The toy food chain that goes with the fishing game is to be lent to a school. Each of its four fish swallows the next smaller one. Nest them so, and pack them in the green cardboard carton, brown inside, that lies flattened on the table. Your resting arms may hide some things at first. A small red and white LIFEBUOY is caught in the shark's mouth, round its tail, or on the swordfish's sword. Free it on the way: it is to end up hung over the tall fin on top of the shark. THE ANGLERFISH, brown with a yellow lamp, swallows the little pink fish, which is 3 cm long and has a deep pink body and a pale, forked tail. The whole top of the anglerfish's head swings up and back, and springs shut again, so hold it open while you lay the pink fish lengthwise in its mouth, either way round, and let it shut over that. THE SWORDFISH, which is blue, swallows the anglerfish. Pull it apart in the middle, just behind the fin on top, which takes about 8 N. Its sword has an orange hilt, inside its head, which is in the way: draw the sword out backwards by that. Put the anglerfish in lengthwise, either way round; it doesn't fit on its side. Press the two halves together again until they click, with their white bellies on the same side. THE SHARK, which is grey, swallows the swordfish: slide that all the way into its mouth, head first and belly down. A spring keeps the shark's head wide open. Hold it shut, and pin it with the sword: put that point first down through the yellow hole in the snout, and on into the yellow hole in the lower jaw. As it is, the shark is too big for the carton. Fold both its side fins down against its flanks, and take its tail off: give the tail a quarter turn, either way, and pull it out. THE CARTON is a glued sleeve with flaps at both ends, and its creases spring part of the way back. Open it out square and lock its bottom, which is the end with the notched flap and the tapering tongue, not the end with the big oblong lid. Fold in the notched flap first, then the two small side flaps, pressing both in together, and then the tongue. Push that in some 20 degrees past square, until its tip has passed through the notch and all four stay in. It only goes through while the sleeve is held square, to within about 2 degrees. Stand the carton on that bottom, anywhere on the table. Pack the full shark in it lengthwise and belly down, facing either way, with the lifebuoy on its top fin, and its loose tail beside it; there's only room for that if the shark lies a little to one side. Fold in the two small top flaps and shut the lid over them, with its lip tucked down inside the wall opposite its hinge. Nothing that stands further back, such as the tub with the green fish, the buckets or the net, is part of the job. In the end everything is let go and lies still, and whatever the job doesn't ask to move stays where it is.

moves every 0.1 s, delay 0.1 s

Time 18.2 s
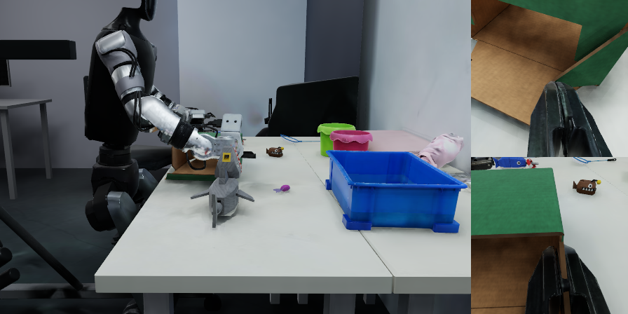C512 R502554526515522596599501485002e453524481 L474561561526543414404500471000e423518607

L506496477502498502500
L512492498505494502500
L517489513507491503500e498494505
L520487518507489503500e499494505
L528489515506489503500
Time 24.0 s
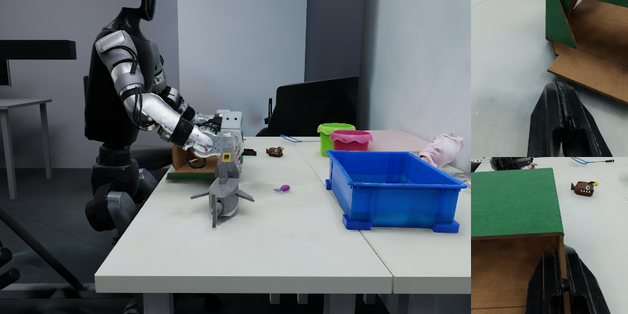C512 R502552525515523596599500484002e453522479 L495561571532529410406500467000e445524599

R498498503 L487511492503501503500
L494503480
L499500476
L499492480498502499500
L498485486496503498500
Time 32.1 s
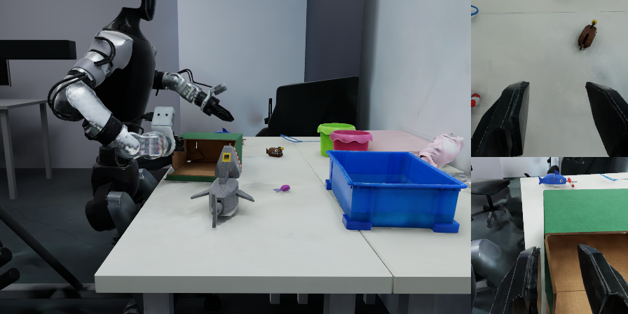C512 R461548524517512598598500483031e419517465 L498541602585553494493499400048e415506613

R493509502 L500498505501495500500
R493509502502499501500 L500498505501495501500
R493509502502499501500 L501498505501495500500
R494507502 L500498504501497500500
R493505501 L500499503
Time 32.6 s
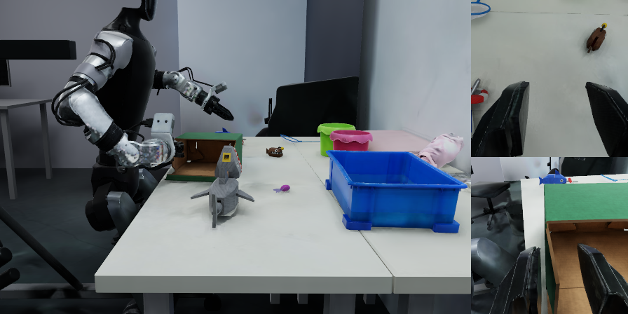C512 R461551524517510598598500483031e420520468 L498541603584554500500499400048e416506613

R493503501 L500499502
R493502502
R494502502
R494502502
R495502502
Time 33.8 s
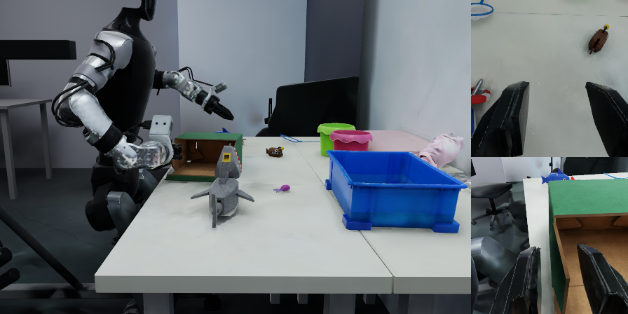C512 R460552525516509598599502484031e420521469 L498540603585553501501500400048e416506613

R503505522502500500500
R503506523502500500500
R502505514501500500468
R501503506500500500468
R500502501499500500483
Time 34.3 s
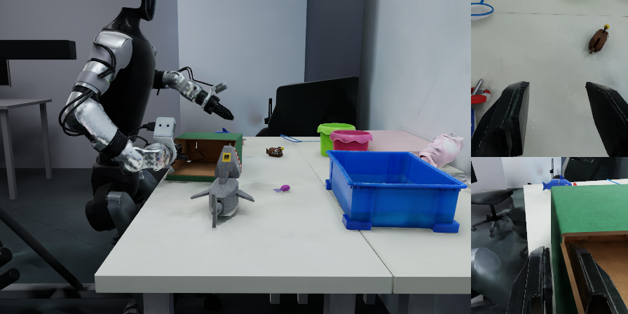C512 R460554533516505599599502484010e420525473 L498540604585553501501500400048e416506613

hold
hold
hold
R500495500
R500489500
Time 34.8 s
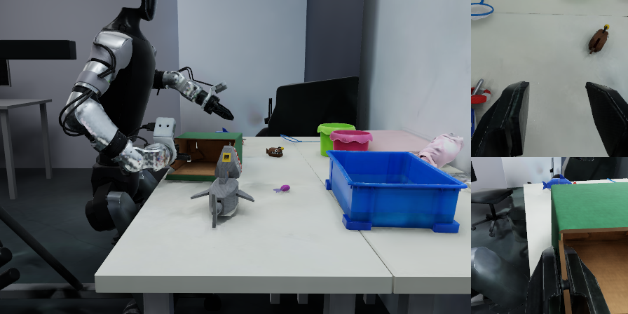C512 R460554533516506599599501484002e421524472 L498540604585553501501500400048e416506613

R508484501492499501499
R518480503485499501499
R523479504480498501499
R524479506479498501499
R524482505478499501499
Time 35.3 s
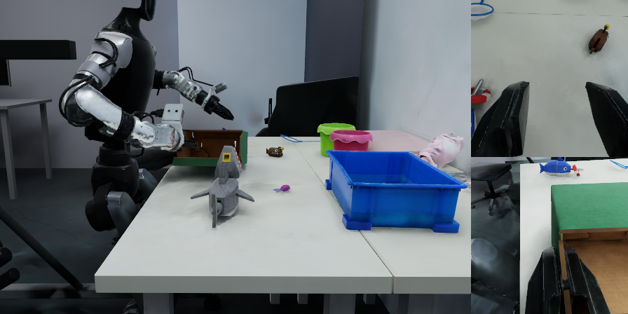C512 R466548533513527596599500486002e425518465 L498540604585553501501500400048e416506613

R524482505479499502499
R523485503479499503499
R522487501478500504499
R521491500478500504499
R520493499477500504499
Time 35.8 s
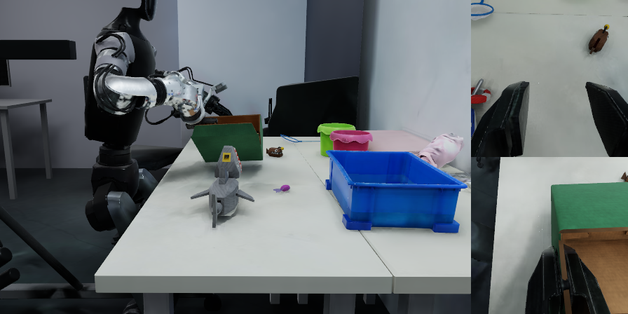C512 R477541535511557581599496490002e443511464 L498540604585553501501500400048e416506613

R520496499477500504499
R522497498476500504499
R523499497476501504499
R524501495476501505499
R524502496477501504499
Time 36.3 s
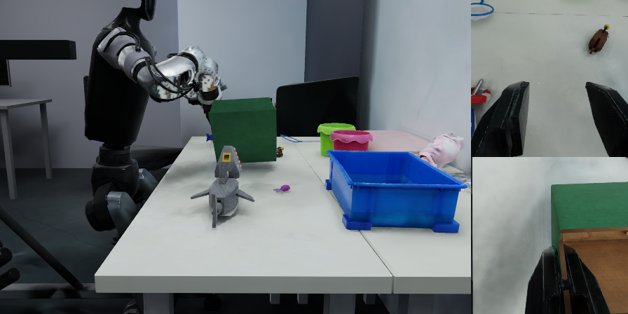C512 R487539536506582557600496495002e465504474 L498540604585553501501500400048e416506613

R526502496477501503499
R530502497477501501499
R530503496476501501499
R531504497477501500499
R530503499479501500499
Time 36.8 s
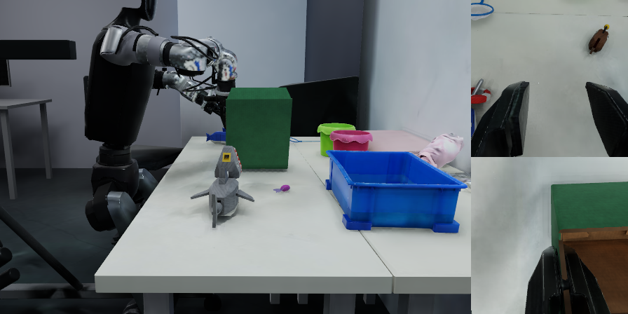C512 R496541536500597523600500499002e476492490 L498540604585553501501500400048e416506613

R524500498486502499499
R521499499489501499499
R520498499491501498499
R520497502491500498499
R518497500492501498499
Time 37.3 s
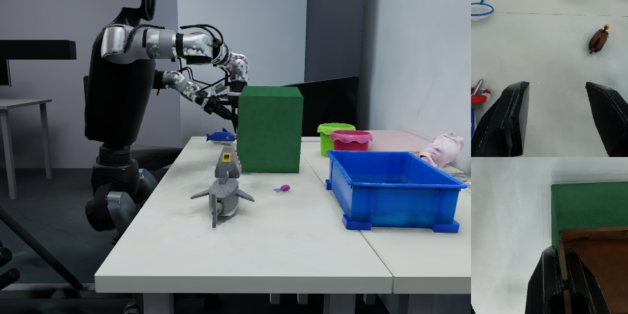C512 R502544535498600500600502500002e479487503 L498540604585553501501500400048e416506613

R515496499494501498499
R511497499498501498499
R508499500
R505501501
R504502501
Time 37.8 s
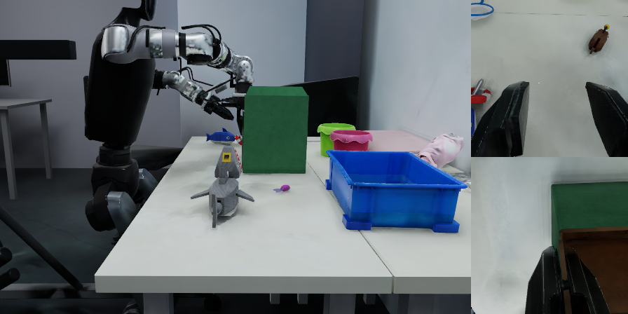C512 R506545535499600493600501501002e478487509 L498540604585553501501500400048e416506613

R503501501
R502500501
R502500501
R502500501
R501500502
R501500501
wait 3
R501500501501501500520 L514508490501508503500
R501500501501501500520 L529516480502516506500
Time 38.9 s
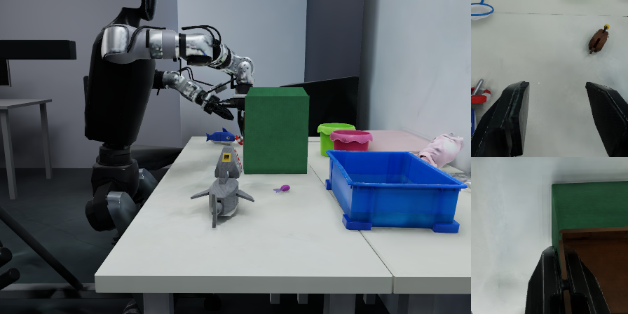C512 R506545535500600493600501501002e478487509 L498540604585553501501500400048e416506613

R502480503501501500514 L536526476503521510500
R505458506 L532534477503522513500
R503447506 L529538478504522514500
R501448505 L531534479504522512500
R482462501 L530536480505522513500
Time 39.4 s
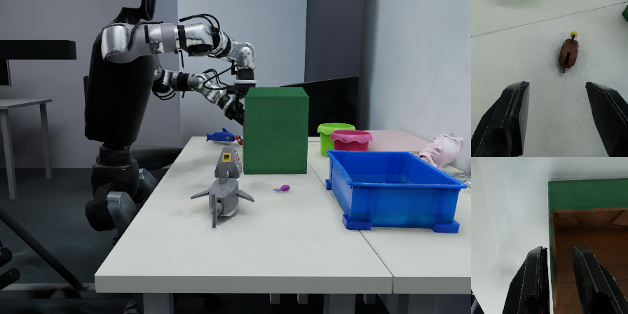C512 R507534536500600493600500501021e478481509 L517547591576560474467501406048e439509612

R465474498 L531535480506522512500
R468486499507501497500 L516528492506514510500
R484490501514501492500e501500468 L504518501504506506500
R496492502520503490500 L498506505502501502500
R496492503521502490500 L502498501
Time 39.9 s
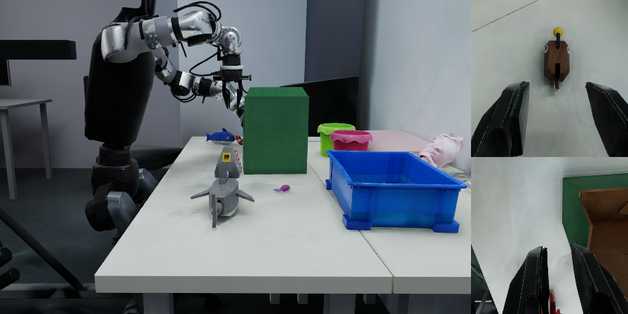C512 R498526534504600502600496497021e477476500 L526557584560570462447499415048e456510605

R498490505522503489500 L503497499
R501487505522504488500 L503496499
R502487504522505488500 L503497499
R502486504521505488500 L502498500
R501488503521507489500 L502498500
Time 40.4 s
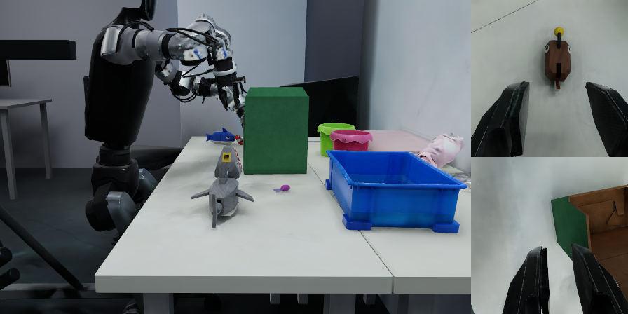C512 R498527532519594529598485485021e475488485 L526557584560570462447500415048e456510605

R501487503521507489500
R502487502521508490500
R503485502521509489500
R504485502520510489500
R504485501519511489500e480516482
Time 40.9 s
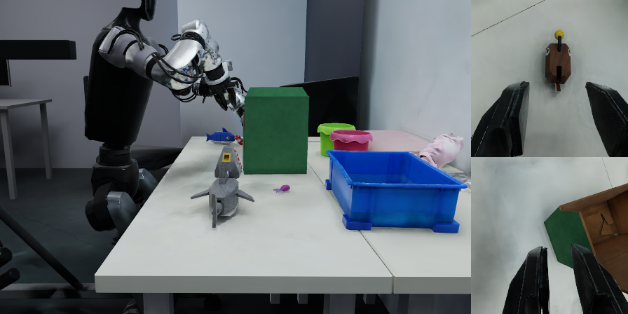C512 R497526532534579550593481467021e468501477 L526557584560570462447500415048e456510605

R505487500518513490500e478511480
R503488501519513491500
R500489504519512492500
R504486500517514490500
R504487499516516491500
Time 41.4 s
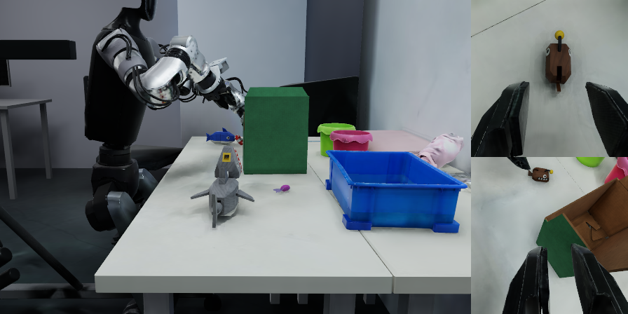C512 R498525530554561558581481445021e458510471 L527557584560570462447500415048e456510605

R504488499515516491500e481517499
R504489497514517492500e482516501
R504490497513518492500
R504491496511519492500
R503492495510519492500
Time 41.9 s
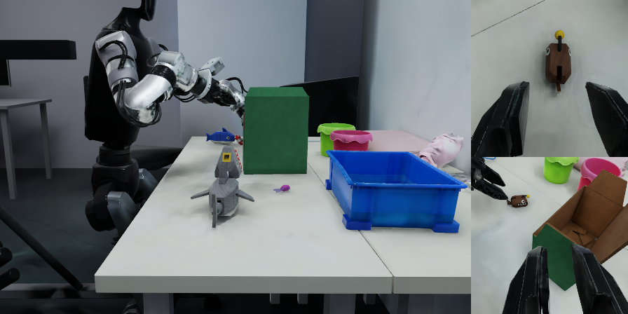C512 R499523530573544552562488422021e449519472 L526557584560570462447500415048e456510605

R502493494508520492500
R502494493508520493500
R502495492506520493500e490514515
R502496491506521493500
R500495492505521493500
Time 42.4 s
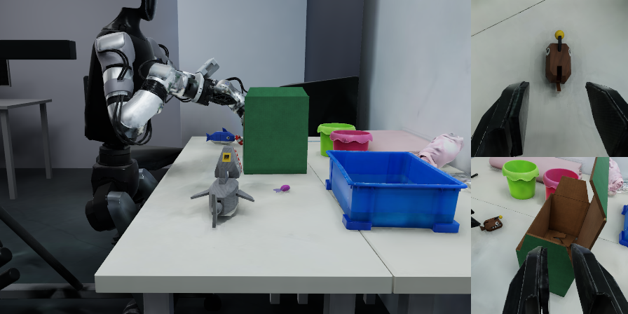C512 R500523527588533533538493408021e443527478 L526557584560570462447500415048e456510605

R500495491504521494500
R500496490502521494500
R500498489502521495500
R499498493501514496500
R498498497501506498500
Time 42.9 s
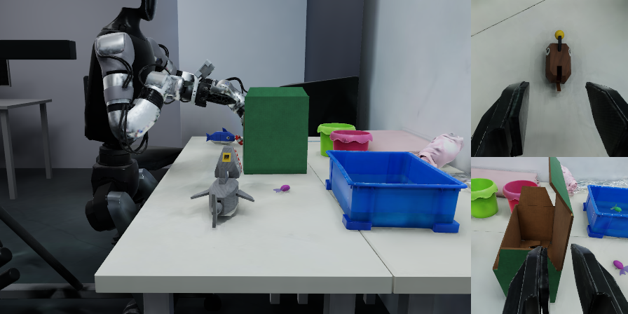C512 R500522522597523502503496400021e440532487 L526557584560570462447500415048e456510605

R498499500
R498499501
R498498501
R498498501
R499498501
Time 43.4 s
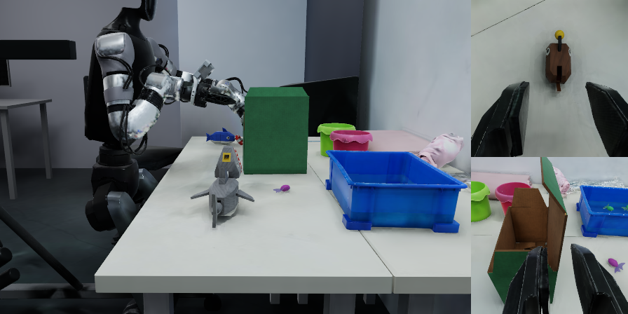C512 R500522522597522499500496400021e440533488 L526557584560570462447500415048e456510605

hold
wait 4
R507502499501499500500 L506508495
R513504499 L510514491
R517505497502499500500 L512516490
R514504497 L508514495
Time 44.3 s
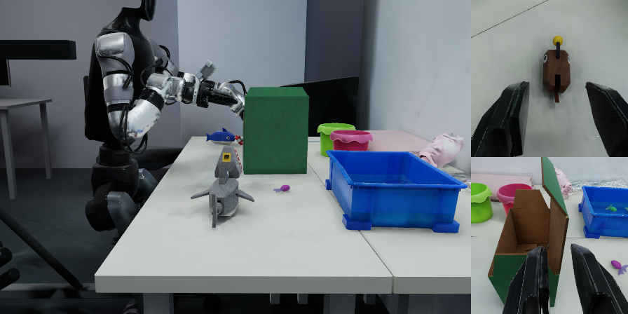C512 R502522522598522500501497400021e440532488 L529559582561570461447499415048e458511602

R512502497502499499500 L507512495
R512502497 L506510497
R512501496 L505509496
R510500496501500499500 L504507498
R508500497 L504507496
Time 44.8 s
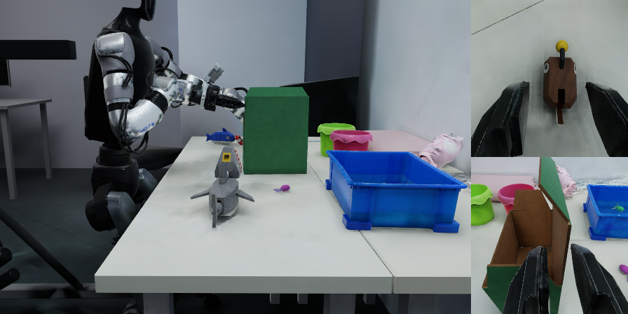C512 R507524521597522503503500400021e441531486 L532564580561570462447500415048e462513597

R508500497 L504506496
R508500497500500500500 L503506496
R508499497e506496494 L503506497
R506500498501499500500 L502504497
R504500499501499500479 L501503498500501500470
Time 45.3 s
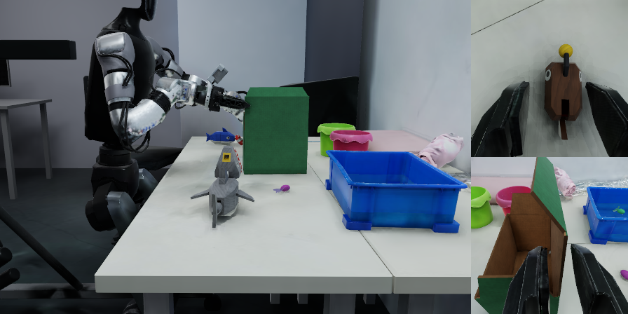C512 R509524521598521503503500400021e442531485 L534566579561570462448500415048e465513594

R502501500501500500479 L500501498500501500470
R501500499500500500491 L500501497500501500482
L500500497501501500491
L500500497501501500491
L500500496500501500491
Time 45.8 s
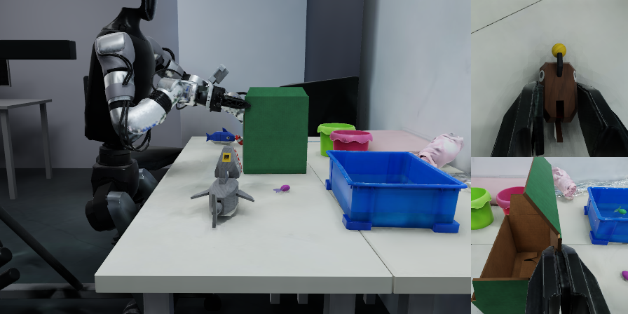C512 R510524520598521504504501400002e443530484 L534567579561570462447500415027e465513593

hold
hold
hold
hold
R500502500 L493487500
R500505500 L486473500
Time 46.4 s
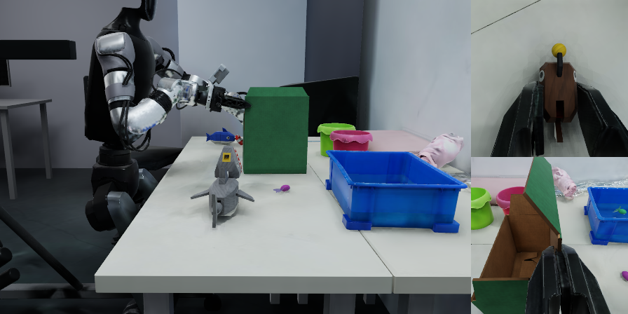C512 R510524520598521504504501400002e443530484 L534566579560570463447500415027e464513594

R500505500 L487472499
R500505497506500501499 L483481481498508499490
R500505494511500502499 L476492476498513499490
R500505493513500502499 L474496478499514499490
R500505492514500502499 L472497475498515499490
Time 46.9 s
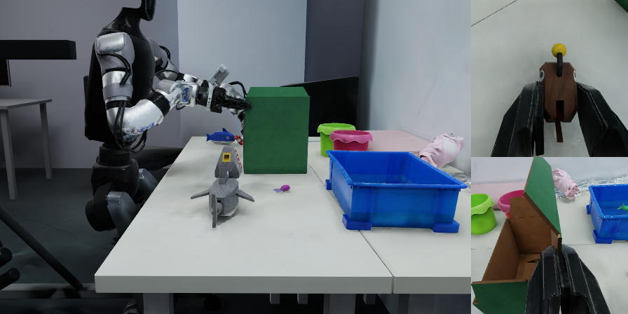C512 R510524519598520506504510401002e440531483 L525561575556571458439501420027e457512602

R500506491516500502499 L470497474498516499490
R500506492515500502499 L472497476499515499490
R500506492515500502499 L472496475499516499490
R500507492515500502499 L470497475499516499490
R500507492514500502499 L472499478499515499490
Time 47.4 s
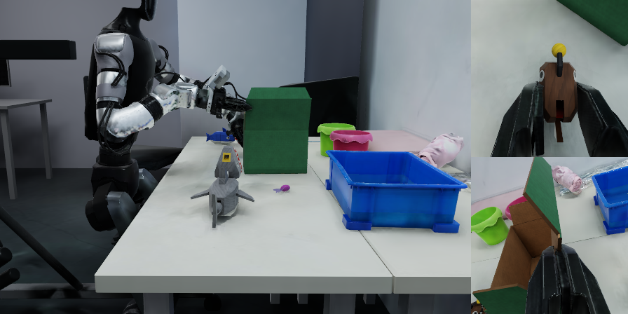C512 R510525516598519510504533406002e434531482 L512561565544571445423500436027e452512606

R500507492514500502499 L471498477499516498490
R500508492516500502499 L469499477500516498490
R499508493515500502499 L470499479500515499490
R500509493515500502499 L470499478499515499490
R500509493515500502499 L468500477500516499490
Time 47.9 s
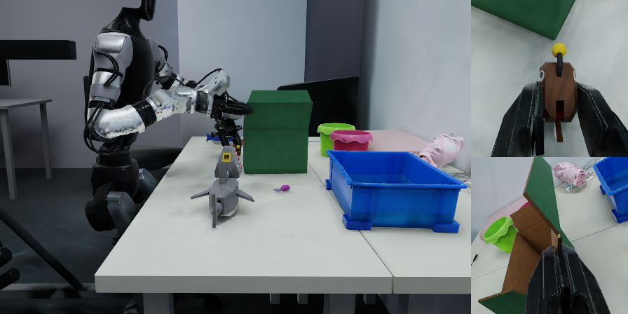C512 R511526513597516515504553415002e429531482 L499561555531571436410500456027e449512608

R500509493515500502499 L470501478500515500490
R499510493515500503499 L469501478500516500490
R499510493516500503499 L467502478500516500490
R499510494515500503499 L469500478499515500490
R499510495515500502499 L468500478499515500490
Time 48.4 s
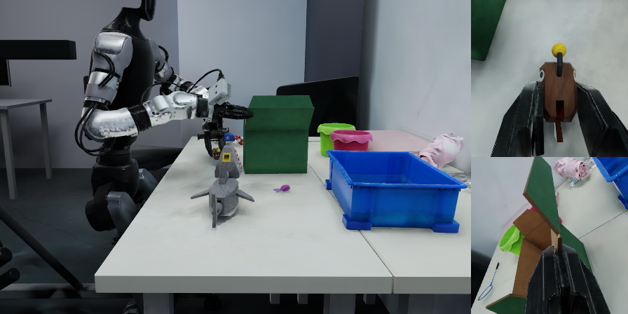C512 R511528510597514518504569428002e425532483 L487562546517571431403500476027e448513607

R499511495516500502499 L467501477500516500490
R499511495515500502499 L468502478500515500490
R499512494517500502499 L480506487500510500490
R499513493520500503499 L490511496500504500490
R499511495514500503521 L497514499
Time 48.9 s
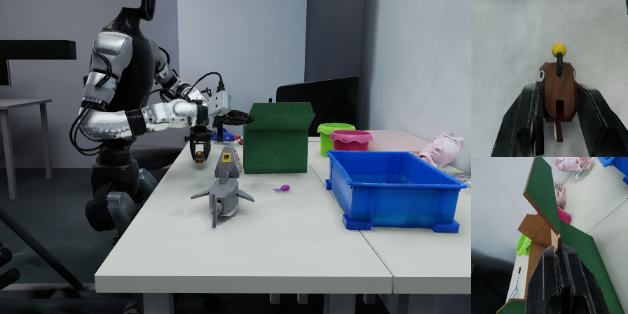C512 R511532508597509522504586449002e422532484 L474563537502571429400500498027e449515605

R498508498507500502521 L498515500
R488500499501500501514 L498511500500500501520
R479495497498500500500 L498506501500500501520
R474490496497500499500 L498488505499500501513
R475488496496500498500 L498472510
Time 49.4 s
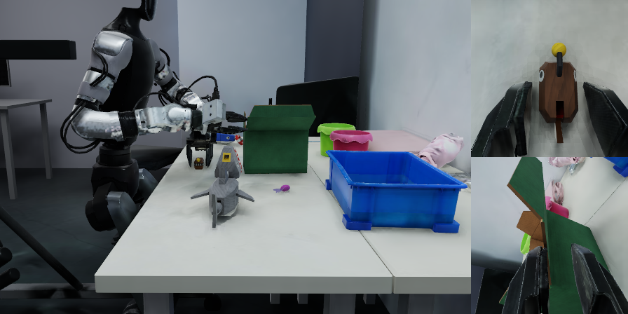C512 R506534507597511523500590456021e418531484 L474567537502571430400501499044e449516604

R483490498497500498500 L498471509
R490499497495495498510 L497467502501499502500
R494508496494491499511 L499464501505497503500e508491502
R494515495493489501506 L499463503507497503500e511491500
R495519495492488502500 L498470505511498504500
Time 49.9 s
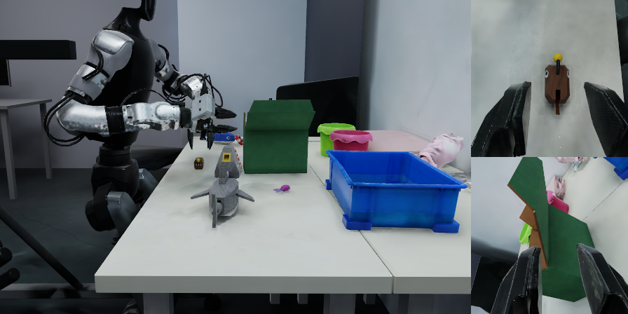C512 R501533505595511529506585448031e413527479 L475553540503574433400501497045e452510607

R496522494489486502500 L498476508515499505500
R498523493487486504500 L496490508519500505500
R500522492486487504500 L494503507520500505500
R502520493486488504500 L495513505521500503500
R504520492485488505500 L496518504521499502500
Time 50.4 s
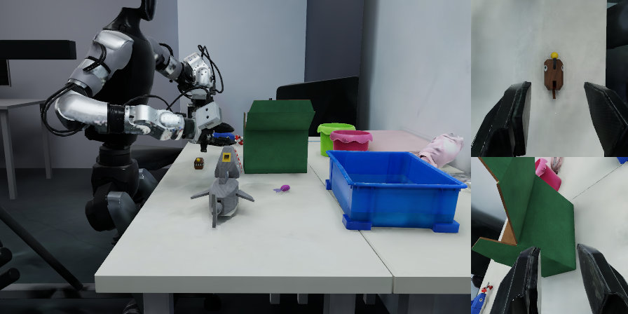C512 R500542503586522546515575436031e417522471 L475545540499587451400499500045e464507600

R506520492483489505500 L497520503522498501500
R506521493482489506500 L495521504522497501500
R507520493482490506500 L490522502522498504500
R508519491481491507500 L489522499520497504500
R510518491481492507500 L494515501514497502500
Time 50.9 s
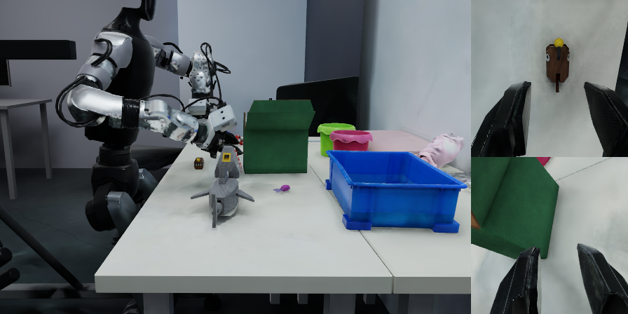C512 R504548500575539553524559423031e426518465 L475552539503598480400503501045e475502585

R510518490480493508500 L495508504507497503500
R512517488480493508500 L498502503502498502500e503488501
R512516487480494508500 Le504485502
R514515486480494508500 L497501498
R514515485479495508500 L494502498498499503500
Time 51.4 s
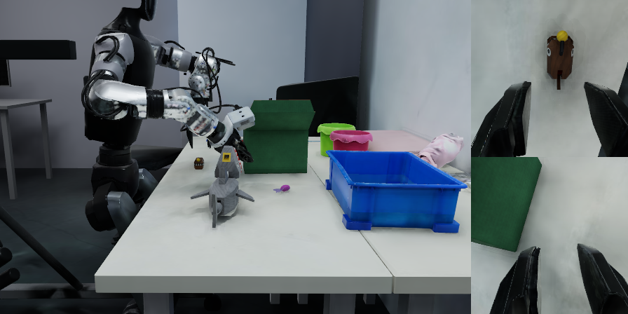C512 R509554498564560548530538413031e439514464 L475555540504599490400504499045e478498580

R515514482479496509500 L498500499
R516513480479496509500 L501498498e504484500
R518510477479497509500 L502499498e505481499
R517510475480497509500
R510509479486499507500 L497503501
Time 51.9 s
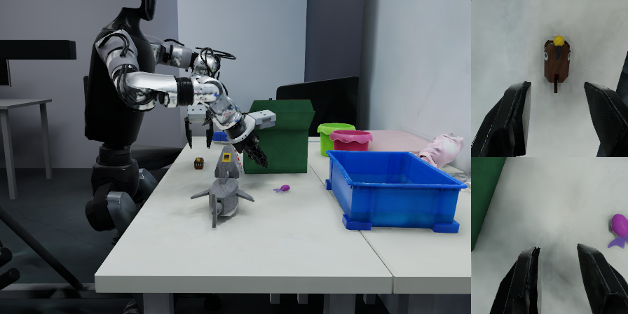C512 R517557494553577535536517408031e452510466 L475554539503599488400503499045e478495580

R506505478491501504500 L500500501
R505500479495502501500 L502499501
R508496479496502499500 L501499500e502487498
R509495481496502498500 Le502488498
R509494484497502498500
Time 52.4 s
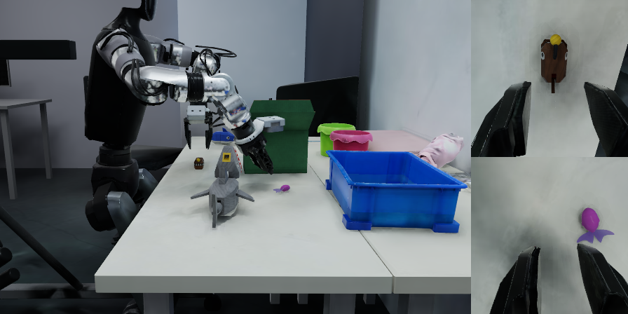C512 R519559486546585524536506407031e458507468 L474555540502599488400502499045e479494580

R508494486497502498500
R507494487498502498500
R507493488498501498500
R507493488498501498500
R507493488498501498500
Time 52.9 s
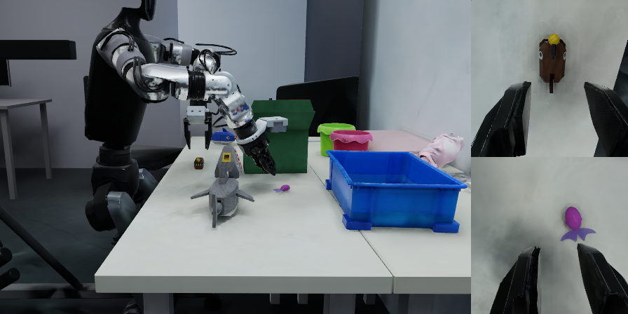C512 R520559482546586522536504407031e458506468 L473555540502599488400501498045e479492580

R507494490498502498500
R506494492498502497500
R506495494499501497500
R505495496
R505495495
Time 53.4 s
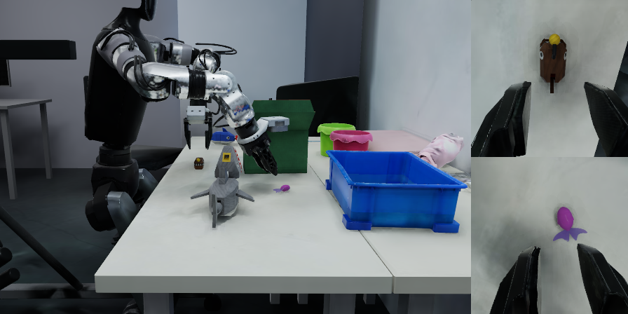C512 R521558480547586520536503407031e459505468 L474555540502599488400502498045e479492580

R504495496
R504496496
R503496497
R503497498
R502498500
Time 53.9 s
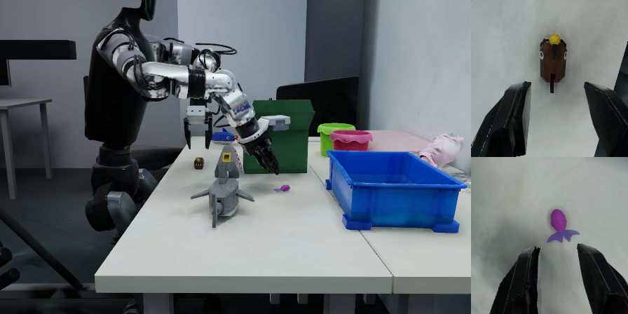C512 R522558479548586519535501406031e459505468 L474555540502599488400502498045e479492580

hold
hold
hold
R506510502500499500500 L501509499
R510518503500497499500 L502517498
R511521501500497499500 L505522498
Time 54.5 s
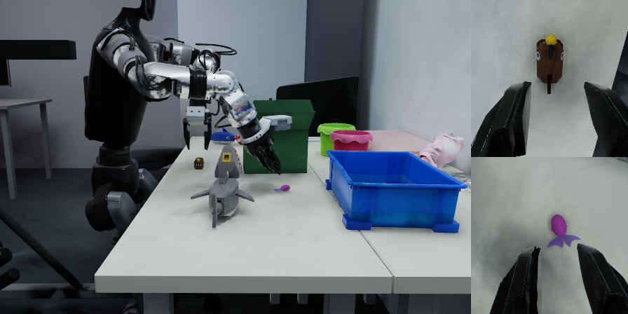C512 R524559480549585521536502407031e460505469 L473557540500599488400500499045e479493580

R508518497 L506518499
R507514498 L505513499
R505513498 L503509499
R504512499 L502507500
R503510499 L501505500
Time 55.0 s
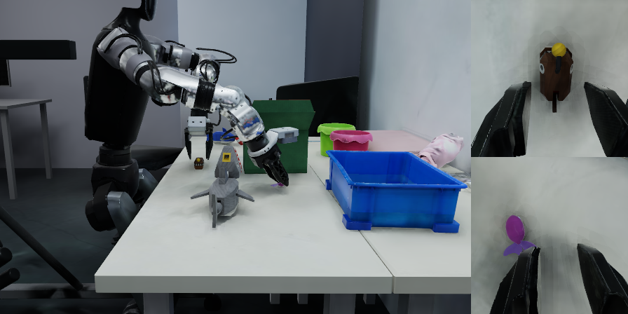C512 R528565481549584522538503407031e464508475 L474563539501599488400501498045e478497579

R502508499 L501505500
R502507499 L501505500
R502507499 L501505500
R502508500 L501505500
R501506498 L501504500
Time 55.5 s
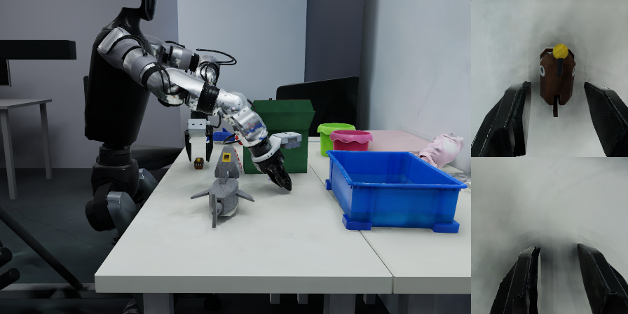C512 R529568481550584522537503407031e467508479 L474564539501599488400501498045e478498579

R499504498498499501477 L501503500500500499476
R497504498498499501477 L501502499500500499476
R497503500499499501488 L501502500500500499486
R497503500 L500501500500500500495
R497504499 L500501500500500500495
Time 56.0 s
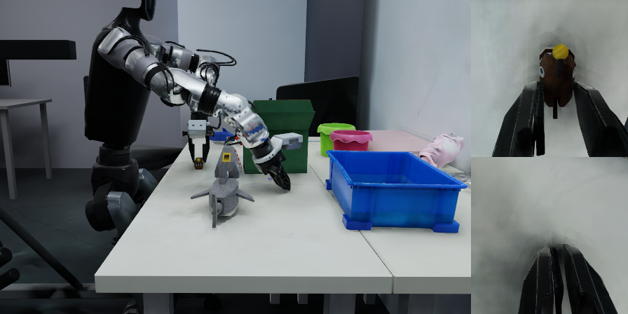C512 R530568482550584523538502408008e468508481 L474565539501599488400501498026e478498579

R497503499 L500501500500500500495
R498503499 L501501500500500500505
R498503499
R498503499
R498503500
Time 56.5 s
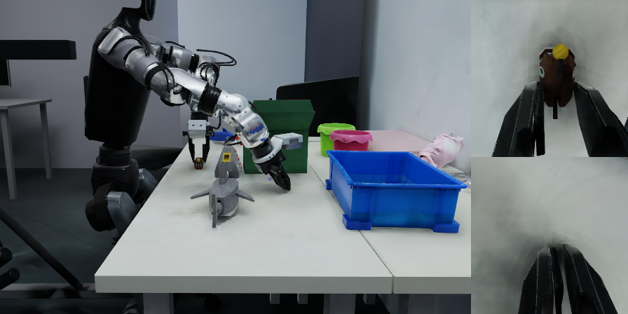C512 R530568481550584522538502408008e468508481 L474565539501599488400501498026e478498579

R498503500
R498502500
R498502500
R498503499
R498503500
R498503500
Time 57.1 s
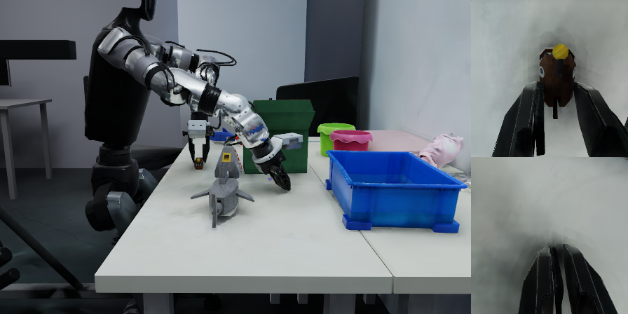C512 R530568481550584522538501408008e468508481 L474565539501599488400501499026e478498579

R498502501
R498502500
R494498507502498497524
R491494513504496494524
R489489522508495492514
